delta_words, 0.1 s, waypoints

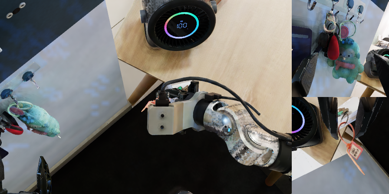R 34 824 139, -65 69 33, -1 42 -91, 23. L -222 756 17, 2 -29 96, 97 -24 -9, 80. Camera 974, 0 99 17, 100 0 0

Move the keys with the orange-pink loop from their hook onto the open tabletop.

R right 33 down 10 away 21 tipaway 3 cw 2 tipright 8 close 23 L right 0
